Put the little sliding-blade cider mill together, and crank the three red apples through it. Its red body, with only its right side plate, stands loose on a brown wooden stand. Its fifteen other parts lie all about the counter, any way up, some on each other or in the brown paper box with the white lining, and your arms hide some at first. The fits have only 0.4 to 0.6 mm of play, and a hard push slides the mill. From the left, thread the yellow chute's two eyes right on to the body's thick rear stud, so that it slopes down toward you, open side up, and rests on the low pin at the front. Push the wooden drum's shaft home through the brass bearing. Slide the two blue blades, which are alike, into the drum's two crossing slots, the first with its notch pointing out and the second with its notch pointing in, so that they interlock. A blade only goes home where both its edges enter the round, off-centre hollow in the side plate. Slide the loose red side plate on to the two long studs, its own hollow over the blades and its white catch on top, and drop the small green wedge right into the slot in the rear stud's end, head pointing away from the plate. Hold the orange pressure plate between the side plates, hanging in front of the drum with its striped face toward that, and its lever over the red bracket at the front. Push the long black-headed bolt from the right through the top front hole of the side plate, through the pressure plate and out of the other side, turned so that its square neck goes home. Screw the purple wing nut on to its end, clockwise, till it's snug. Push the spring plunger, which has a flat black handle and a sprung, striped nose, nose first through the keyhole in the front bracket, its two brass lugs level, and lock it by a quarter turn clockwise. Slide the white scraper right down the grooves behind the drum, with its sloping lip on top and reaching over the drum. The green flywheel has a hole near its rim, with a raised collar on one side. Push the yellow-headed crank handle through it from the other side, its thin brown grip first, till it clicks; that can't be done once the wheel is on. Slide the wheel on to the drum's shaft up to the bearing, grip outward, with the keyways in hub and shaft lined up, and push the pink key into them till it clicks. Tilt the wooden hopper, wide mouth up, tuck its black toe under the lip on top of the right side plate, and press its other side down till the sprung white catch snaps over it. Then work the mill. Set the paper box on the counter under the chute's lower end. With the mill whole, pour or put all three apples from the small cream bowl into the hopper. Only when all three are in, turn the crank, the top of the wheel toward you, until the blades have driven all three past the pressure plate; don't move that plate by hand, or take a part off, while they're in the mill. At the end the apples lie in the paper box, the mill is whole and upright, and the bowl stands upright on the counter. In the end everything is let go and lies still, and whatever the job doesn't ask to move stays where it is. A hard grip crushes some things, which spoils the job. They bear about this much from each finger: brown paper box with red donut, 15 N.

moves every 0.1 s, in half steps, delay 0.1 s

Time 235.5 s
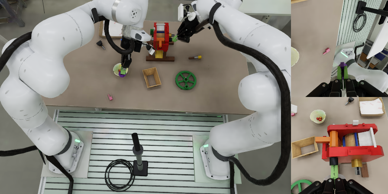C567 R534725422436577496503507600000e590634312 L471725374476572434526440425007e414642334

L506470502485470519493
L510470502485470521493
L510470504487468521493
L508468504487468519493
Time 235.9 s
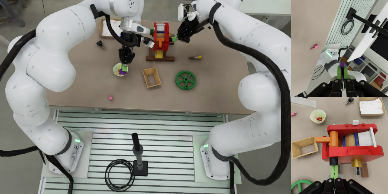C567 R534725422436577496503507600000e590634312 L472719374484561423550438440007e416644339

L508468502487468519493
L508470502487468521493
L510472502487470521493
L510470502487470519493
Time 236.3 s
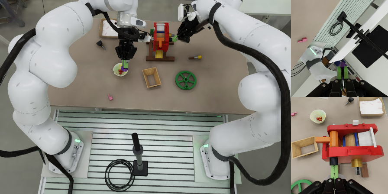C567 R534725422436577496503507600000e590634312 L475713375496551414573442463007e416646342

L508468504487468519493
L508472504485468519493
L508474502485470519493
L508486508481474519493
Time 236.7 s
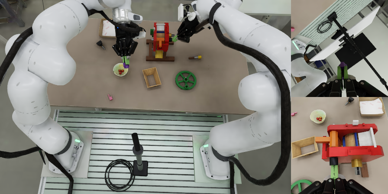C567 R534725422436577496503507600000e590634312 L476708376509543410585449484007e414646344

L509494514477476519493
L511504522473476517493
L513508525473478517493
L511504526473480517493
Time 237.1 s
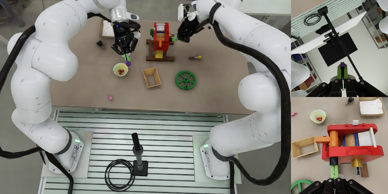C567 R534725422436577496503507600000e590634312 L479708380523527406592462511007e415650349

L511504526473480517493
L511506526473478517493
L511506526473478517493
L511504524473478517493
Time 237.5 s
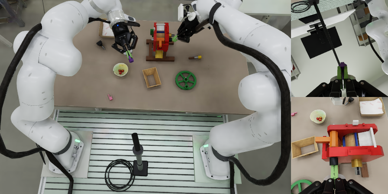C567 R534725422436577496503507600000e590634312 L481710385535512407592478532007e415654354

L511504524471478517493
L511506524471478517493
L511508526473480517493
L513508525473480517493
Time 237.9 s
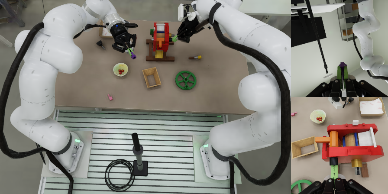C567 R534725422436577496503507600000e590634312 L483711390548500412588495548007e415656357

L513506525473478517493
L511506524473478517493
L511506524473478517493
L513504523473478517493
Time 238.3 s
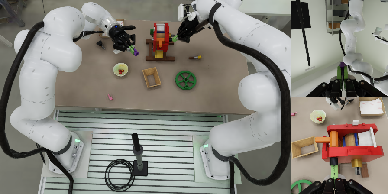C567 R534725422436577496503507600000e590634312 L486713396562490422579517560007e413657358

L513508523473478517493
L511508524473478517493
L511506524473478517493
L511506524473478517493
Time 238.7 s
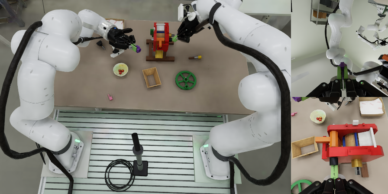C567 R534725422436577496503507600000e590634312 L489715402577483438563541566007e412655357

L513506523473478517493
L513506523473478517493
L511506522473478517493
L511508522473478517493
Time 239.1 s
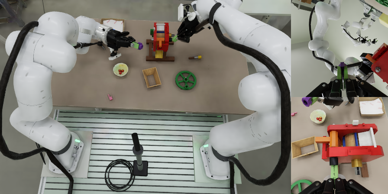C567 R534725422436577496503507600000e590634312 L491717408588483455545561565007e410651353

L511508524473478517493
L513508523473480517493
L513506523473480517493
L513508523473478517493
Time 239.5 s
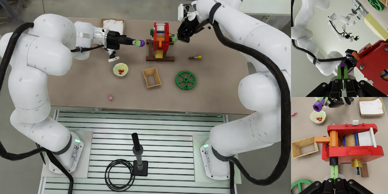C567 R534725422436577496503507600000e590634312 L493720413595486470529577557007e408647349

L513508523473478517493
L513508521473478517493
L513506523475480515493
L507504512484488509493
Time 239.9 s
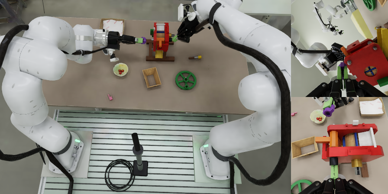C567 R534725422436577496503507600000e590634312 L496722420599495490508590542007e407643343

L510502506490492506493
L512504505490494506493
L518500505490492506493
L514498501494496502493
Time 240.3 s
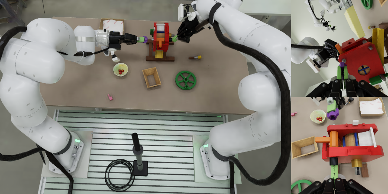C567 R534725422436577496503507600000e590634312 L498723421600499495503593537007e406642340

L510500500
L510500500
L516498499498500500493
L512498499
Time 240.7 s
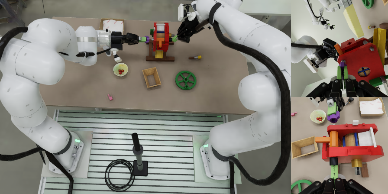C567 R534725422436577496503507600000e590634312 L500723421600499497502594535007e407642339

L506498500
hold
hold
hold
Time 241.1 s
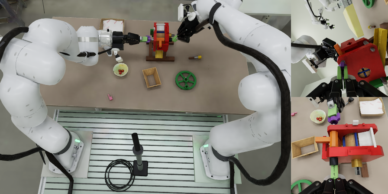C567 R534725422436577496503507600000e590634312 L501723422600500497501594534007e407642339

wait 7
L502502498
hold
L506502500498500500493
L508502502
L510502502
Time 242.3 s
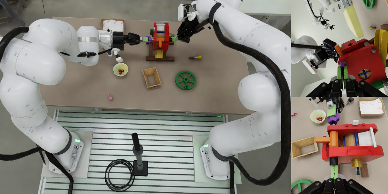C567 R534725422436577496503507600000e590634312 L501723421600500497502594534007e407642339

L512502503
L508502504
L504502502
hold
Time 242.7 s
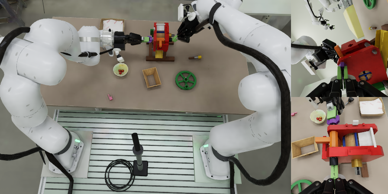C567 R534725422436577496503507600000e590634312 L503723421600500496501594533007e408642339

hold
L502500502
hold
L504500502
L506500502
L506500500
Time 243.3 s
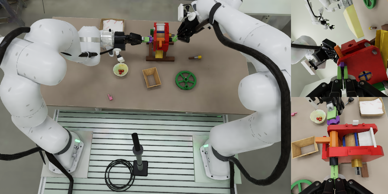C567 R534725422436577496503507600000e590634312 L503723421600500497501594533007e408642339

L506500500
L506502500546500500493
L506502500590500498493
L504502500602500497493
L504500500602502497493
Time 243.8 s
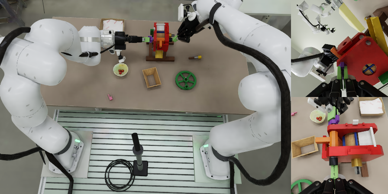C567 R534725422436577496503507600000e590634312 L504723421600500497502564577007e408642340

L504502500600502497493
L504502500600502497493
L504500500602500497493
L504500502602500497493
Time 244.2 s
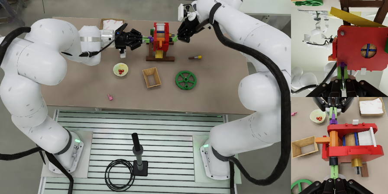C567 R534725422436577496503507600000e590634312 L504724421600501497503502600007e408642340

L504498500602500497493
L504498500602500497493
L504498500600500495493
L504498500600500495493
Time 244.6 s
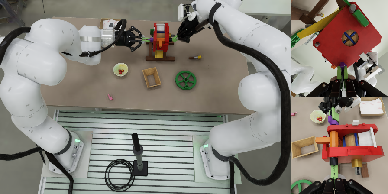C567 R534725422436577496502507600000e590634312 L504723422600501497503425566007e408642340

L504498500602502497493
L504498500602500497493
L504498498600500497493
L504498498602500495493
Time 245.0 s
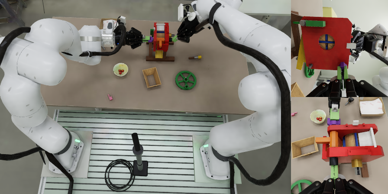C567 R534725422436577496503507600000e590634312 L504723422600501498501400495007e408642339

L504498498602500497493
L504498498602500497493
L504498498556500497493
L504500498512500497493
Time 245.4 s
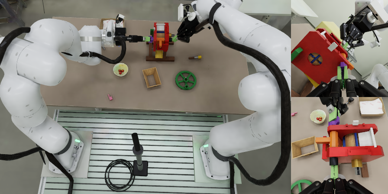C567 R534725422436577496503507600000e590634312 L504723422600501498500423436007e408642339

hold
hold
hold
hold
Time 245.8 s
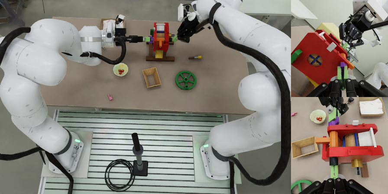C567 R534725422436577496503507600000e590634312 L504723422600500498499423436007e408642339

hold
hold
L502498500
hold
L500498500500502500493
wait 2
L500498498542502500493
L500498498586502498493
L500500498598502497493
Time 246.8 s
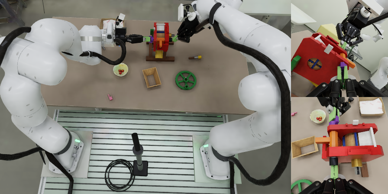C567 R534725422436577496503507600000e590634312 L505723422600501497498440420007e408642340

L500500498598500497493
L500500498598500497493
L500500496598500497493
L500500498556500497493
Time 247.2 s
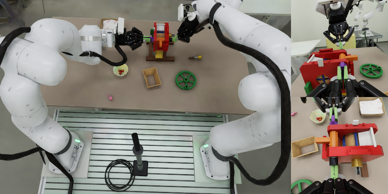C567 R534725422436577496503507600000e590634312 L505723422600501497496510401007e408642340

L498500498512500499493
hold
hold
hold
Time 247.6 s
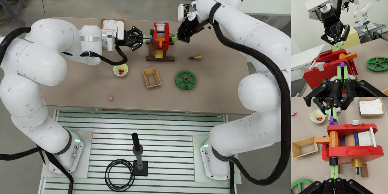C567 R534725422436577496503507600000e590634312 L505723422600501497497525403007e408642339

hold
L500500500500500500535
L500500500500500500535
L500500500500500500534
L494502502500498500524
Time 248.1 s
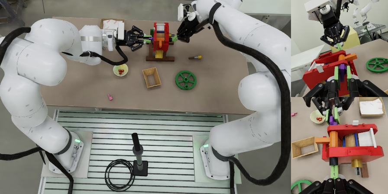C567 R534725422436577496502507600000e590634312 L505722421600501496496525403023e408642339

L494502502500498500515
L498502500500498500505
hold
hold
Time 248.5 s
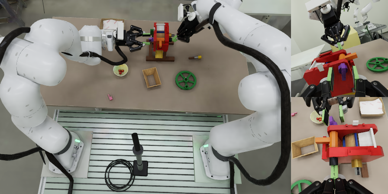C567 R534725422436577496503507600000e590634312 L505723421600501497497525403043e408642339

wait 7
L500502500
hold
L500502500456500500500
L500502502410498500500
L500500502396500501500
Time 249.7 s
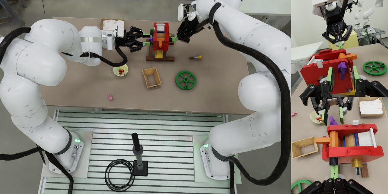C567 R534725422436577496503507600000e590634312 L505723421600500498498501400043e408642339

L500498502398500503500
L500500500398502503500
L500500500398502505500
L500498500398502505500
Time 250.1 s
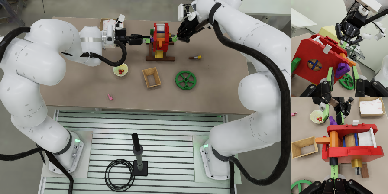C567 R534725422436577496503507600000e590634312 L505723421600500498499430428043e408642340

L500498502396500505500
L502498500396500503500
L500500498396500503500
L500500500396502503500
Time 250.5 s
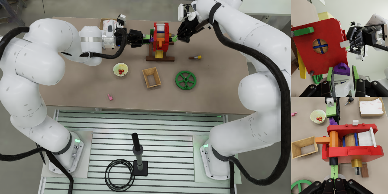C567 R534725422436577496503507600000e590634312 L505723421600501498501400498043e407642340

L500498500396502503500
L500498500396502503500
L500500500396502503500
L500500500396502503500
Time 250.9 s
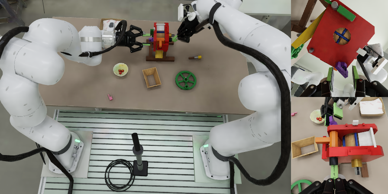C567 R534725422436577496503507600000e590634312 L505723421600500498502435576043e406642340

L500500500396502503500
L500500500440502503500
L500500500486502503500
L500500502500500500460
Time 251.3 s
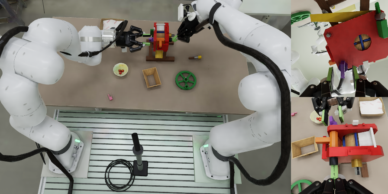C567 R534725422436577496503507600000e590634312 L505723421600501497503475597043e406642340

L500500500500500500460
L500500500500500500461
L500500500500500500471
L500500500500500500480
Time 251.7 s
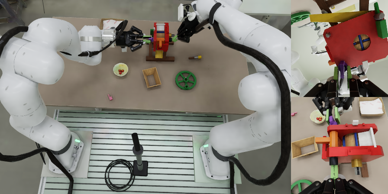C567 R534725422436577496503507600000e590634312 L505723421600501497503475597010e406642340

L500500500500500500491
L500502500500500500493
L500502500500500500493
L500500500500500500493
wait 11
L500502500
hold
R498500500
L500502500546500498493
L500502500590500498493
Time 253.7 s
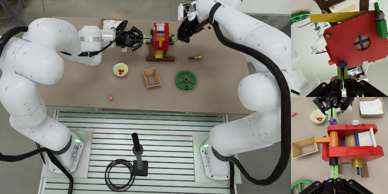C567 R534725422436577496502507600000e590634312 L505723421600501497503468595008e406642340

L502502500604500497493
L502502500602500497493
L502500502602500497493
L502500502602500497493
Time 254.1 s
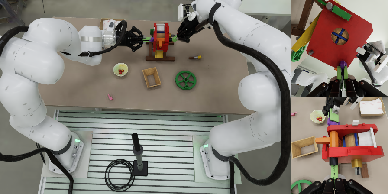C567 R534725422436577496502507600000e590634312 L505723421600501497502412547007e406642340

L502500502602500497493
L502500502602500495493
L502498502604500495493
L502498502604500495493
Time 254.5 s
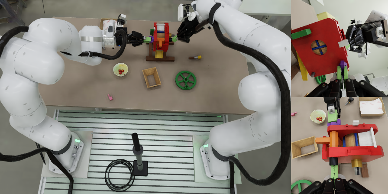C567 R534725422436577496503507600000e590634312 L505724421600501497500404471007e406642340

L502498500604500495493
L502496500604500495493
L502496500604500495493
L502494500604500495493
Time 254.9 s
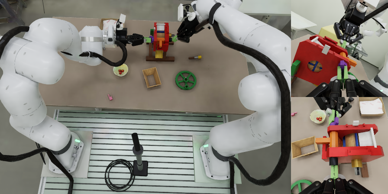C567 R534725422436577496503507600000e590634312 L506724422600501498498460408007e406642341

L502494498560500495493
L502494498516500497493
L502494498
L502494498
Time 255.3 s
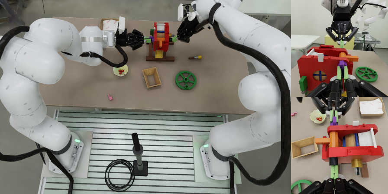C567 R534725422436577496503507600000e590634312 L506724422600501498498485401008e407642341

L502494498
L502494498
L502494498
L502494498
L502494498
L502494500
L502494500
L502494500
L502494500
L500494500
L500494500
L500496500524500499493
L500496502548500498493
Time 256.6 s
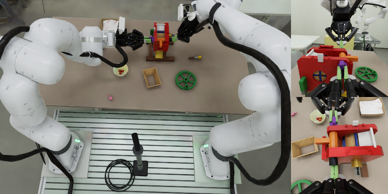C567 R534725422436577496503507600000e590634312 L506724421600501498498489401008e407642341

L500496502532500497492
L500496502508500498492
L500496502
L502496502
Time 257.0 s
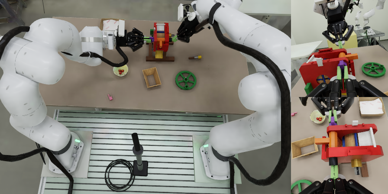C567 R534725422436577496503507600000e590634312 L506724421600500498498506400008e407642341

L502496502
L502496502
L502496502
L500496502
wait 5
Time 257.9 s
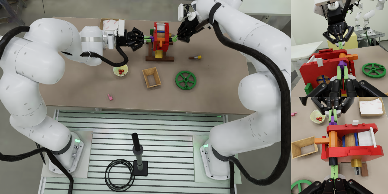C567 R534725422436577496503507600000e590634312 L506723422600500498498507400008e407642341

hold
R508500500 L500502500500500500516
R518500499 L500502500500500500516
R530500499 L500502500500500500516
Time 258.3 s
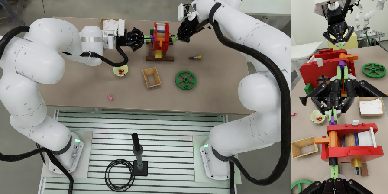C567 R534725422436577496503507600000e590634312 L506722422600498497498507400013e407642341

R540500498 L496522498498500506507
R530500497 L496524498498500506500
R516502495 L496514500
R508502496 L490508500
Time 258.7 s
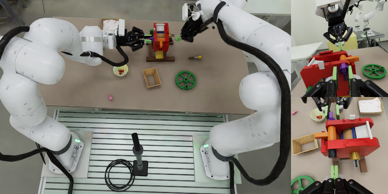C567 R538724422435576496502507600000e591634312 L506723422600499498498507400024e407642341

R512502497 L486504501
R512502499 L466506502502502506500
R512502499 L450508502504504510500
R508502498 L438516507507508520500
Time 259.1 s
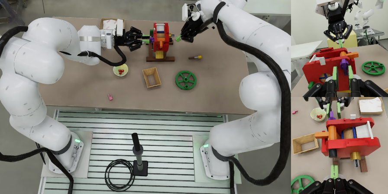C567 R539725422436576496502507600000e591634312 L502724422600502497497508400024e406642340

R504500498 L442522509509512528500
L451524512514512533500
L453524514514512535500
L450528510514514535500
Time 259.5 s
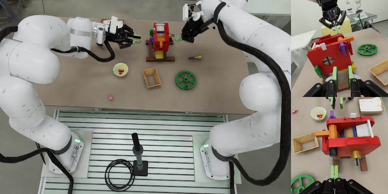C567 R539725421436577496502507600000e591634311 L490728424597522490487515402024e402641339

L449528514514514535500
L449528514512512533500
L449526512512512533500
L449526512514514535500
